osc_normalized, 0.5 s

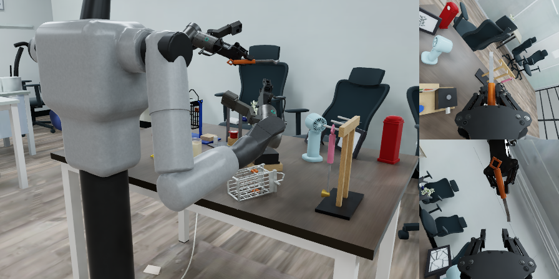R 450 -247 285, 79 45 43, -24 -41 88, 32. L 498 -168 366, 10 -94 -33, -62 -32 72, 14. Camera -606 -781 417, 79 56 -26, 58 -81 0

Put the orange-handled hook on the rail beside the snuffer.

[0.086, 0.301, 0.162, -0.209, -0.391, 0.057, 0.13, 0.000, 0.000, 0.000, 0.000, 0.000, 0.000, 1.00]
